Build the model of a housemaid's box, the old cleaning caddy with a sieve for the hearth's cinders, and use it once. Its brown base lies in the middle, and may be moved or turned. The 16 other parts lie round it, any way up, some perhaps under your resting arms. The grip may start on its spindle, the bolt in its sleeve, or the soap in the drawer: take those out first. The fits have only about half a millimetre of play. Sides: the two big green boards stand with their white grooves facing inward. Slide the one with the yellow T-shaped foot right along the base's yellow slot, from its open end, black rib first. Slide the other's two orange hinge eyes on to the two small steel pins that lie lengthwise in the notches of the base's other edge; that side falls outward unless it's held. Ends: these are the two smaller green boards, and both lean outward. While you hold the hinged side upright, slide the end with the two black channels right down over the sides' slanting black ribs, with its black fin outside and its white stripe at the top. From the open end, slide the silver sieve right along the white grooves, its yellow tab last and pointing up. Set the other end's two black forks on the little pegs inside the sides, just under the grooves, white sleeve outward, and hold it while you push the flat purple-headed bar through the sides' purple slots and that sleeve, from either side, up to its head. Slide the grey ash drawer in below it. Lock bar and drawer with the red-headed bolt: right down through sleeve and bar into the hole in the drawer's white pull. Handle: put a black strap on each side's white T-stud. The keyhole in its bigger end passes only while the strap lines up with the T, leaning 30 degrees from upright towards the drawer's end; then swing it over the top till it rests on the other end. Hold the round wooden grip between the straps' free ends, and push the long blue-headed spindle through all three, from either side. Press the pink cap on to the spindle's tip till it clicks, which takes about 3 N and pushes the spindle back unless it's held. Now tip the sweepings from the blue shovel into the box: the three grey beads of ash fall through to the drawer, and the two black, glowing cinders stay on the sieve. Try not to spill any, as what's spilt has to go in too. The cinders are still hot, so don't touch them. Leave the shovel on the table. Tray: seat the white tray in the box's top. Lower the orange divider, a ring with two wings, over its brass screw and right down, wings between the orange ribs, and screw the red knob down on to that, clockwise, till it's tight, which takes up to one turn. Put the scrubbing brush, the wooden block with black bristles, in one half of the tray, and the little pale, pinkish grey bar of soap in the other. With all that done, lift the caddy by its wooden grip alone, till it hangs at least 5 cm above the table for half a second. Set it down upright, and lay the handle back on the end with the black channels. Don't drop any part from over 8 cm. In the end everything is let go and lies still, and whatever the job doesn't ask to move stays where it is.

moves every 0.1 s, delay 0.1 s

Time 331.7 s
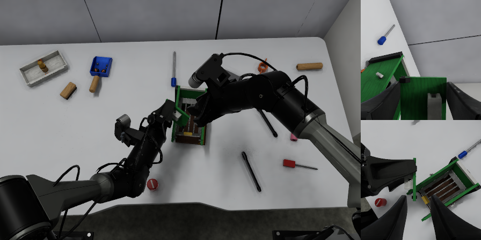C567 R508656326443578524559519578029 L492672332537520591523403512061

R493504494497496500500 L493496502502497500490
R495505495498497500500 L496497501
R497505497 L498497500
R498506497 L499497500
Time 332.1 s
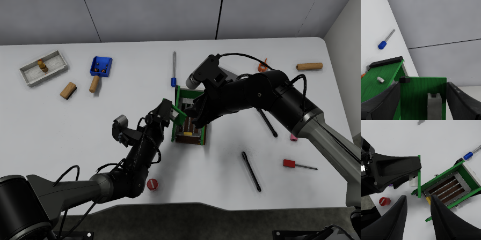C567 R506655325441578521557521580029 L490671333535518592523403511061

R498506498 L499498500
R499506498 L499498500
R499506498 L499498500
R499506498 L499498500
R499506498 L499498500
R499506498 L499498500
R499506498 L499498500
R499505498
R499504498
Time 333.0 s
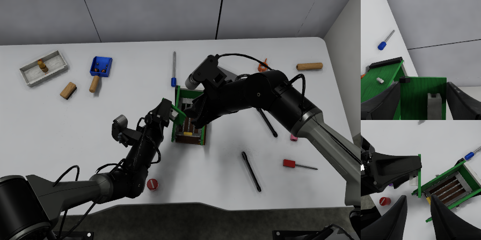C567 R506656325441578521556521580029 L490671333535518592523403510061

R500502498
hold
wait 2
R495508502
R491514504
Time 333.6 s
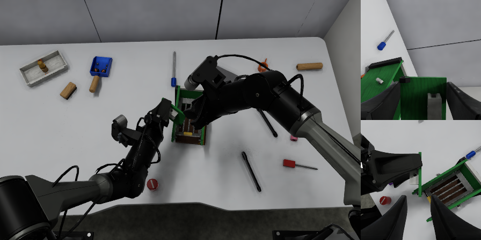C567 R506657324441579520556522580029 L490671333535518592522403510061

R489516506
R490513507
R491509507
R493507506
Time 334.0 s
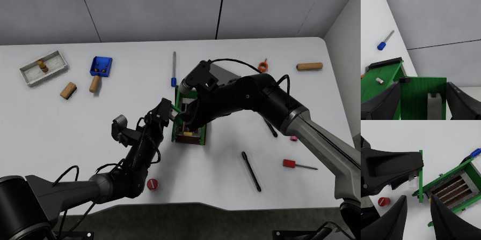C567 R503662325442579518556522580029 L490671333535518592522403510061

R493506506
R495504505
R495504505
R495504505
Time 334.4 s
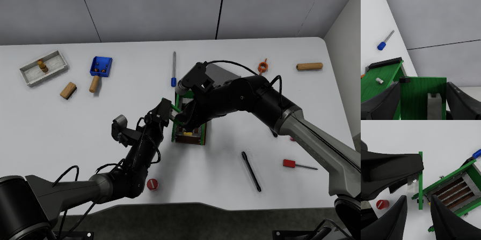C567 R501664325442579518556522580029 L490671333535518592522403510061

R494505505
R496503505
R497501504
R498499504
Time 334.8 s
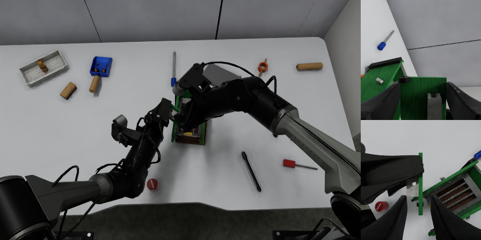C567 R500666326442579518556522580029 L490671333535518592522403510061

R499498503
R499498503
R499498503
R499498504
R499498504
R499499503
R500499503
R500499502
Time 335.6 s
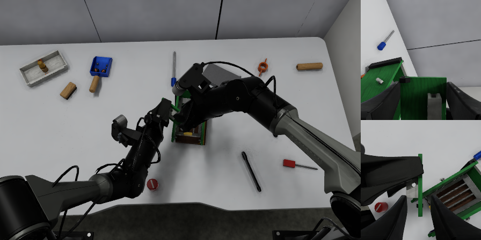C567 R500666326442579519556522580029 L490671333535518592522403510061

R500499502
R500499502
R499498502
R499498502
R500498502501501501471
R500499503501501501471
R500499503501501501485
R499498501
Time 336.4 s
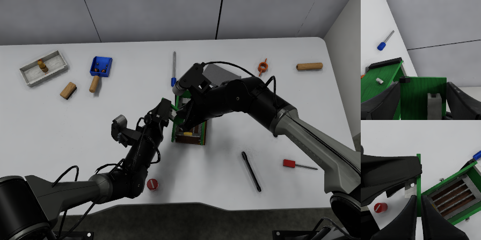C567 R500666326442579519556522580005 L490671333534518592523403510061

R499498501
R499498501
R499498501
R499498501
R499498501
R500498501
R500498501
R500498501
hold
R500498501
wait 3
L501500500500500500514
L501500500500500500514
L501500500500500500512
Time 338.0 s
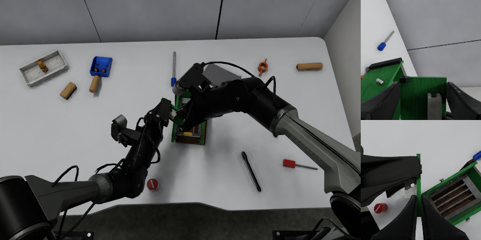C567 R499666327441579519556522580005 L490671333534518592522403510067

hold
hold
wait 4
L498498493
L496498487
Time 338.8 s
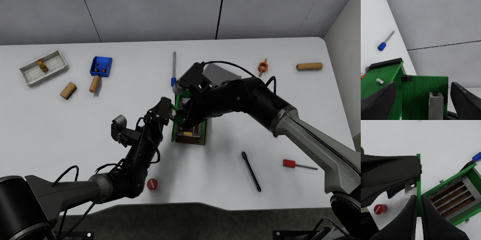C567 R499666327441578520556522580005 L490671333534518592522403511073

L495497483
L495499486
L494499488
L494499489
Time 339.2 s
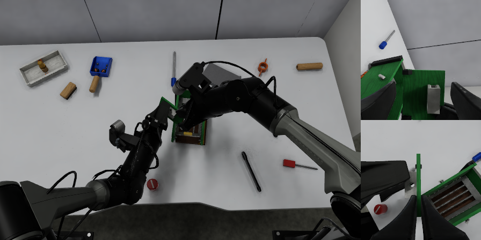C567 R499666327441578520556522580005 L489670329534518592522403510073

L494499488
L495499488
L495499489
L495499489
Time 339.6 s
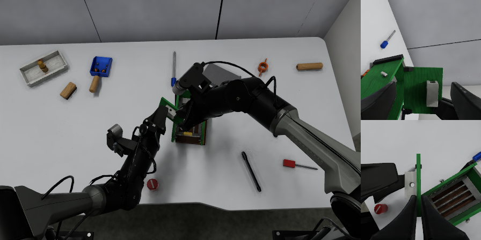C567 R499666327441578520556522580005 L488669326534517592522403510073

L495500491
L496500494
L497501496
L497501497
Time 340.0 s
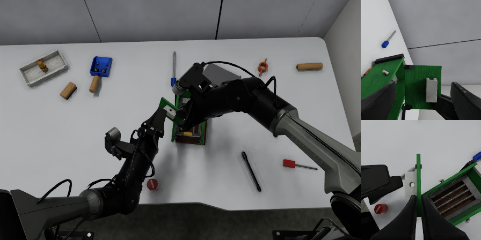C567 R499666327441578520556522580005 L487669325534517592522403510073

L498501497
L498501497
L498501497
L498501497
L498501497
L498501497
L498501497
L498501498
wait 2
